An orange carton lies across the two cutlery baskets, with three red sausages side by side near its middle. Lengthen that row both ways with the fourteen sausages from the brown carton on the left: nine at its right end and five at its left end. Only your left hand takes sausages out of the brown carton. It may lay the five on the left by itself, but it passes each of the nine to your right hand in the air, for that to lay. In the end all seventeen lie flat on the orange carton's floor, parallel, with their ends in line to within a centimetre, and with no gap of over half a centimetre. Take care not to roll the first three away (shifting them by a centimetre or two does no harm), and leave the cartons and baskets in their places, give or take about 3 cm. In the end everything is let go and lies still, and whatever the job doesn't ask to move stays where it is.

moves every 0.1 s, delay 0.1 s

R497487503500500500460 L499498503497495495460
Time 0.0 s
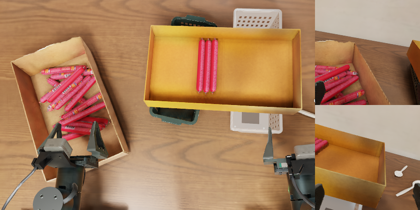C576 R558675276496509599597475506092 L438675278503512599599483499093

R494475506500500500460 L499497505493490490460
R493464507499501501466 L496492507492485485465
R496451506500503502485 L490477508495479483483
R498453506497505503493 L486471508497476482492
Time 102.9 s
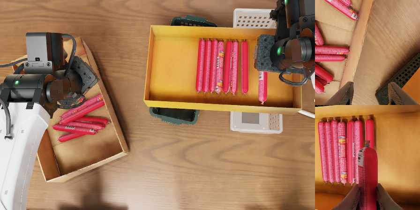C576 R544669312484595529598519492016 L442679306511592538573467560036

R538505497500500487500 L465513489498482513500
R523506501501500489500 L463513488498481513500
R508507504501499490500 L462512489499481514500
R503509504500500492500 L463513488498482513500
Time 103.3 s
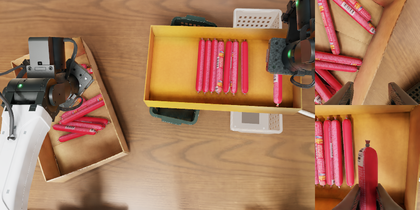C576 R552671311494596529599509492016 L435682306496592538566474570036

R501508504500500493500 L466511488498484512500
R500510504499501495500 L468510489499487510500
R500511504499501496500 L471511489498488509500
R501512504498502496500 L475510488498490508500
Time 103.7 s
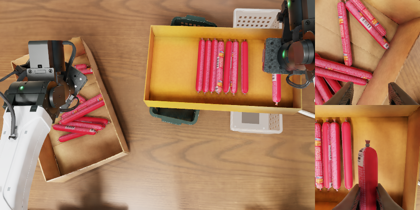C576 R551671312498595530600505493016 L428684305485591538560478577036

R501513504498502497500 L478509490498491507500
R501513504497502497500 L478510489497492507500
R501514504497502497500 L478510489497492507500
R501514504497502497500 L478511489497492507500
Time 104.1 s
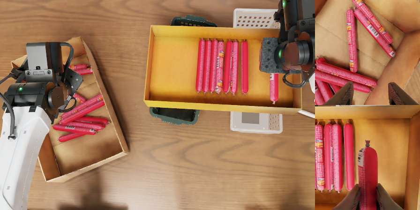C576 R550671313498595531600504493016 L425685305480590538557480580036

R502512504498502497500 L481511489497493506500
R503510504498502497500 L484510489497494505500
R504510504498502497500 L487509489497495504500
R504510504498501497500 L487508490497495504500
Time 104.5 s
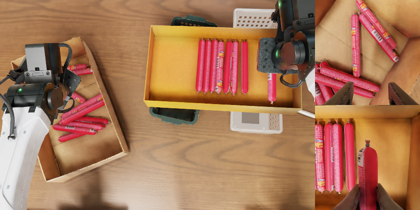C576 R549672313499595530600503493016 L423686305477590537556481581036

R504510504498501498500 L488507490497495504500
R503508503 L488507490497495504500
R502504502 L490506492497496503500
R502501501 L493503495498498502500
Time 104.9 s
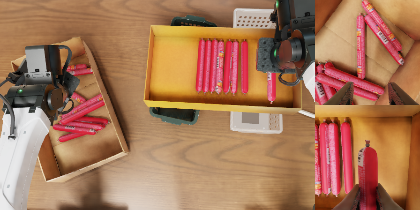C576 R550674314501596529600502493016 L421687304474590535554483583036

L496502497
L499502498
hold
hold
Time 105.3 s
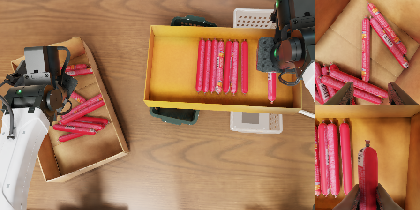C576 R550674314501596529600501492016 L420688303472590534553484584036

hold
R496507508501500500500 L500516502496500500500
R492514517502500500500 L498530505493500500500
R490520522502500500500 L497543507490500500500
R491516514 L498533505492500500500
R493517509498500500500 L498532505494500500500
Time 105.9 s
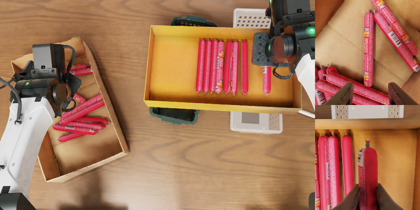C576 R548679320501595531600501492016 L419697304472592527552491585036

R495519507497500500500 L497531508495501500500
R495523508497500499500 L497536507494501500500
R494520507497500499500 L497532504494501500500
R495517504497500499500 L498525503495501500500
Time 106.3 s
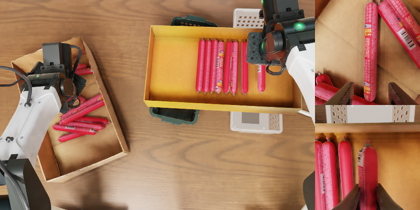C576 R547687322502596527600501492016 L419707306472594521552496585036

R496514503497500500500 L499519502496501500500
R496512504 L499517502497501501500
R496507504499500500500 L499511503
R496505502 L500510503
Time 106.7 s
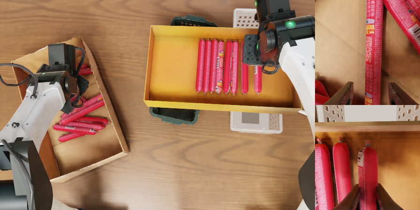C576 R547693323502597524600500491016 L418713306472594517552500586036

R496503502 L500511502498501500500
R496503502500499500500 L500513501497502500500
R497504501 L501513501497502500500
R497505501499499500500 L501511502
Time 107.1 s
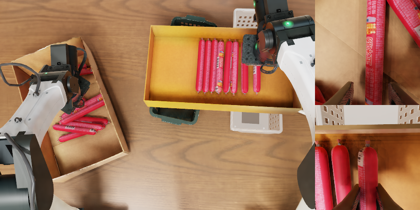C576 R547694323502597523600500491016 L418716306472595515552502586036

R497504500 L500509503
R497503500 L501507502
R497501500 L501506501
R496500500 L501505500
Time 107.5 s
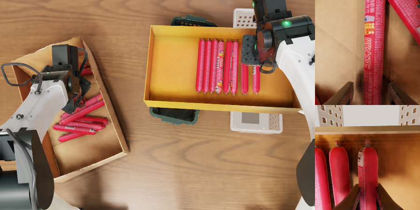C576 R547696323502597522600500491016 L418717306472595515552502586036

R497500500 L501504501
R497500500 L501504501
R497500500 L501504501
R498500500 L501504501
L501502501
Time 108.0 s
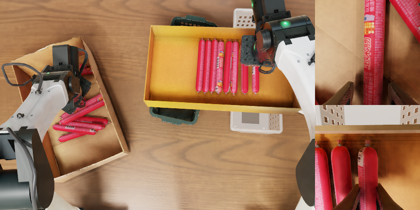C576 R546696323502597522600500492016 L418718306472595515552502585036

hold
hold
hold
R500499501500500500514 L501500500500500500474
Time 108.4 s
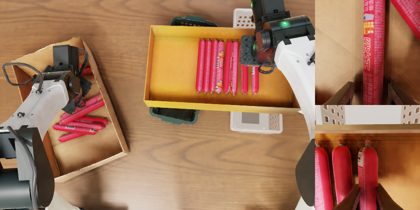C576 R546696323502597522600500492016 L418719306472595515553503585036

R500500501500500500505 L501500501500500500474
R500499501 L500500501500500500487
R500499501500500500495 L500500500500500500494
L500500500500500500494
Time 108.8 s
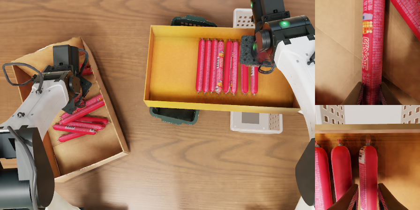C576 R546696323502598522600499492021 L418719306472595515553503585017

L500500500500500500494
R500498501 L500500501500500500504
R499500492496500499500
R499502483492500498500
R498503482492500498500 L500485500502500500500
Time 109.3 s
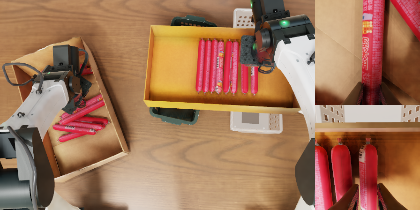C576 R546696322503598520600499492020 L418719306472595515553503585017

R497502487495500499500 L501470500505500500500
R498501492497501499500 L501465501506500500500
R498501495 L501452504508500500500
R497501496 L501446505508500500500
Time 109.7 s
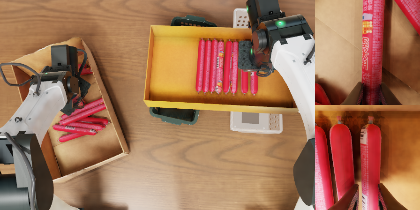C576 R545696319503599514600498493020 L418715304472595514553503585017

R496500498 L501440509508500500500
R497500498 L501448513510500501500
R497500498500501500500 L506448514511504497500
R497499498 L512448509511509493500
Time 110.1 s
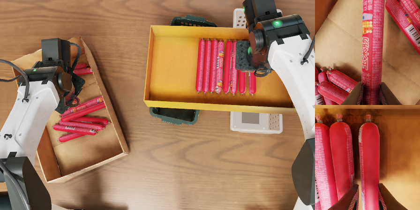C576 R543696318503599514600498493020 L418703304472595515553502585017

R497499497 L513452509510510492500
R498496498501501500500 L523452511512513489500
R499492498502501500500 L530455510512516486500
R500492498 L526463508511514488500
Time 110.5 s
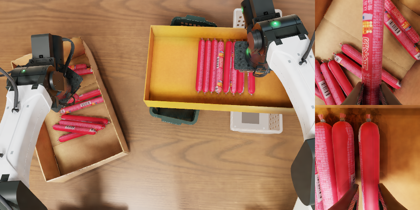C576 R543696318503599514600498493020 L423694304481596521560495580017

R500481498505501501500 L533463509512515487500
R499469498508501501500 L539464508512517485500
R500469498508501501500 L535467507511514487500
R499457496508501504500 L537465507511515487500
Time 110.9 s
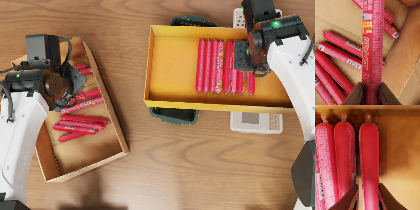C576 R542694318503599516600498493020 L430689304495596528569483571017

R500451494507501506500 L540465506512516486500
R500453495506501506500 L537466506511515487500
R491449496506501512500 L539464506512516486500
R484449493505501517500 L542463506512517485500
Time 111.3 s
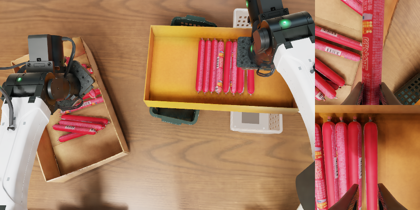C576 R541685317500598519600501494020 L439685305510594531574472561017

R485457493504502517500 L538464505512515486500
R477460492504502520500 L540462505513516485500
R470463491503502522500 L542461506513517484500
R472467490503502520500 L539463506513516485500
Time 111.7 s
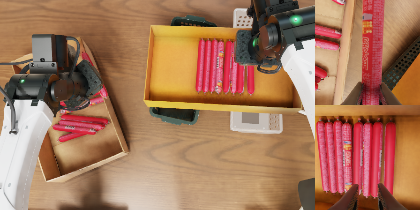C576 R535676317486597521598516494020 L449681305525591533578461549017

R466467488503502521500 L542464505513516484500
R462466488503502522500 L545465504513517483500
R463470488503501520500 L541467502512516485500
R461473485501500521500 L542469500512516484500
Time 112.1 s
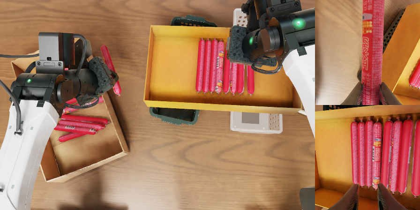C576 R526669316469592524594534492020 L460678306541585534578448536017

R460474484500501522500 L544470500512517483500
R466479482498501519500 L541474497510516485500
R465478480498500520500 L542478494508517484500
R465478482498500520500 L541481494507517485500
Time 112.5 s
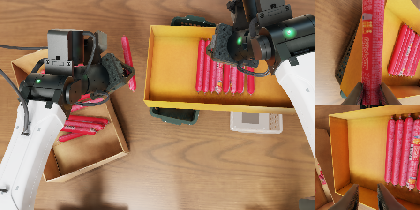C576 R514664315453584527586551494020 L470673308556575535574436520017

R467479481498500519500 L539485493505516485500
R471486483497500515500 L535490492503514487500
R478494486497501511500 L530491492502511489500
R483498489497501508500 L526492491501510491500
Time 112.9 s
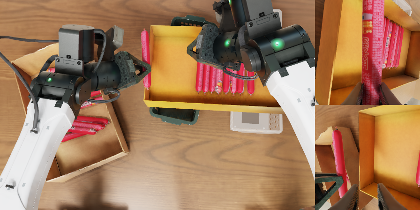C576 R503660314440575528577563494020 L480670308567567532569428507017

R487500489497501506500 L522493492501508492500
R490498491498500505500 L519493493501507492500
R491499491498500504500 L516493493500506493500
R492500492498500503500 L516494492499506493500
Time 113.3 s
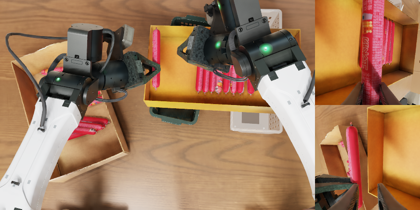C576 R499661314437572528574567493020 L485669308572563530566425501017

R492502492498500503500 L516494493499505493500
R492504493498500503500 L516493494500505493500
R495505493498500502500 L513493493499504494500
R498505492497500502500 L509495493498504495500
